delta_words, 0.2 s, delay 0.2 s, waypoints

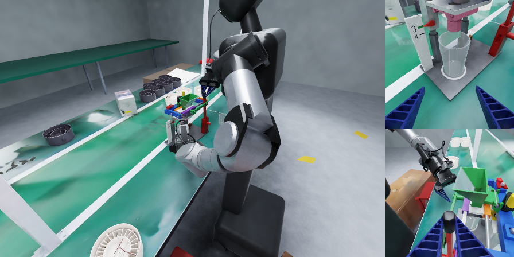R 64 375 881, -35 36 -86, -92 3 39, 19. L -48 555 689, -17 38 91, 98 0 18, 83. Camera 644, 0 56 83, 100 0 0

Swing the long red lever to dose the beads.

R left 6 down 1 near 8 tipaway 2 tipright 2 close 4 L right 0 tipaway 0 open 1
